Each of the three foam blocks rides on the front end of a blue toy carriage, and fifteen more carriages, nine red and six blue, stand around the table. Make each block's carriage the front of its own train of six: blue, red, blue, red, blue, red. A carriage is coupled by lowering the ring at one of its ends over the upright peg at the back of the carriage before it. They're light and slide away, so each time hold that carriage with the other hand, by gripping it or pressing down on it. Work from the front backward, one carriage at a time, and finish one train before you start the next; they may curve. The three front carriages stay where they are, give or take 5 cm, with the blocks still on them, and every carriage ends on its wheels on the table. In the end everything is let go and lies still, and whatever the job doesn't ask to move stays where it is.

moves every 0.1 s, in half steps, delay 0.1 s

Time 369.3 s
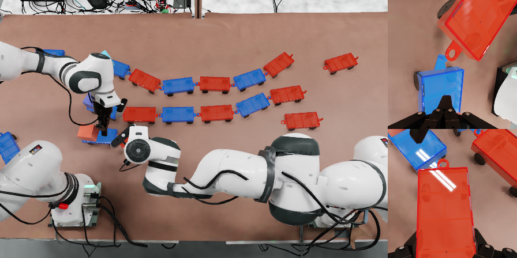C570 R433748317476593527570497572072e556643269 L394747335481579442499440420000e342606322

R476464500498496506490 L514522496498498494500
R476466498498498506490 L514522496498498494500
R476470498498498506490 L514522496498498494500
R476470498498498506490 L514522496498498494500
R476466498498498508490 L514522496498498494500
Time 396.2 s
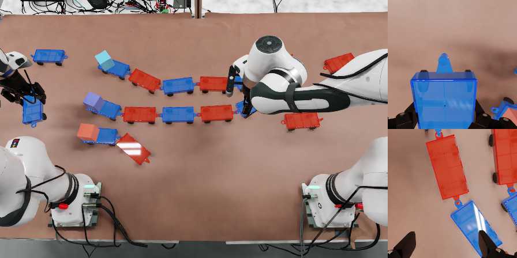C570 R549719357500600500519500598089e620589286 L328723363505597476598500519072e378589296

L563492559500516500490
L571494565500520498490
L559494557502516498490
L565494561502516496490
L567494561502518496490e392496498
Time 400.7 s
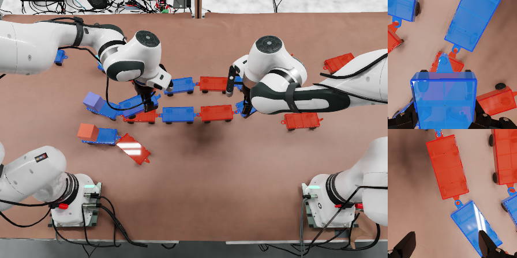C570 R549719357500600500519500598089e620589286 L443721358476596488540499408072e370595313

L569508451504524496490
L559508463504520496490
L561508459504520494490
L563508455504520494490
L569508445504522494490
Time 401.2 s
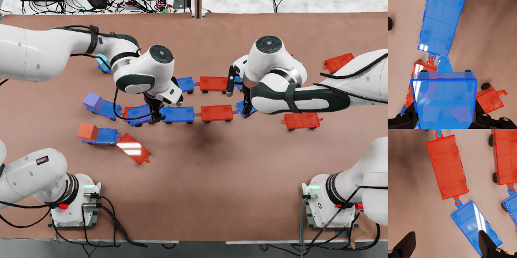C570 R549719357500600500519500598089e620589286 L452721347475596491528499404072e374595312

L561508457504518494490
L563508453504518494490
L565510449504518494490
L571512439504520494490
L563512451504516494490
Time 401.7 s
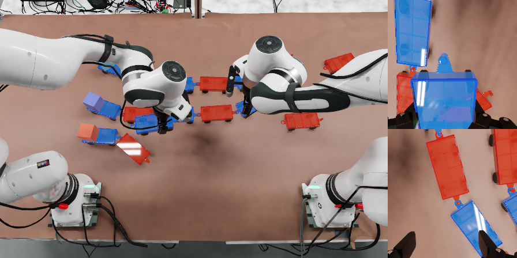C570 R549719357500600500519500598089e620589286 L461721334474596496513499401072e379595311

L563516447502514494490
L565520445502514494490
L571524437500516494490e537528541
L565522451500512492490
L569526449500512492490
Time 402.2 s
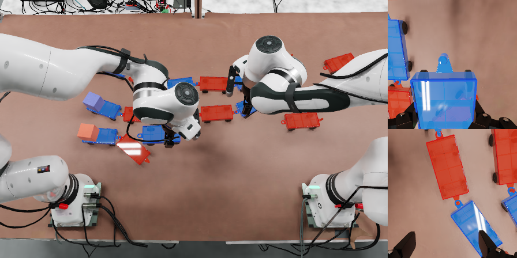C570 R549719357500600500519500598089e620589286 L469722321473596500501500400072e384596311

L571530447500512492490
L579538437498514492490
L569536447498510492490
L569546445498510492490
L569556445498510492490
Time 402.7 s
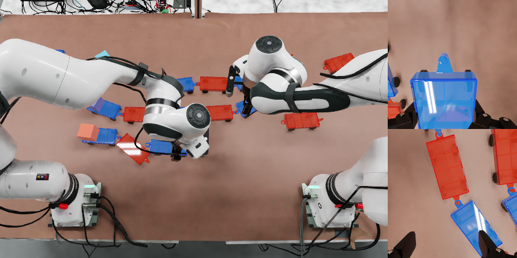C570 R549719357500600500519500598089e620589286 L476725311473596504490501400072e391598312

L573566439496512492490
L565560447496508494490
L559576453496506494490
L555592461496506494490
L551602463496504494490
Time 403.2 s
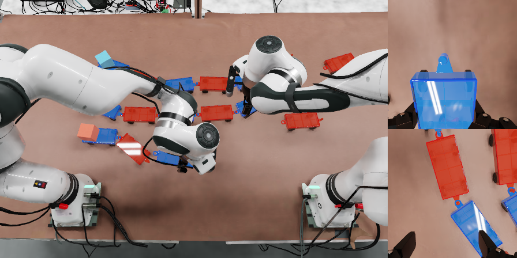C570 R549719357500600500519500598089e620589286 L482733303474596506481501402072e399603316

L545594465496502494490
L540590471496500494490
L536584479498498494490
L532578487498496494490
L528572488498496494490
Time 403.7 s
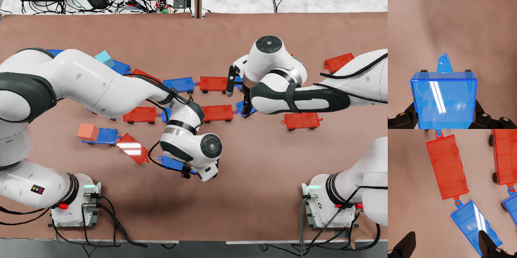C570 R549719357500600500519500598089e620589286 L485743300474596505479500402072e406609320

L528566488498496494490
L526556486
L526552486
L526552486
L524554486
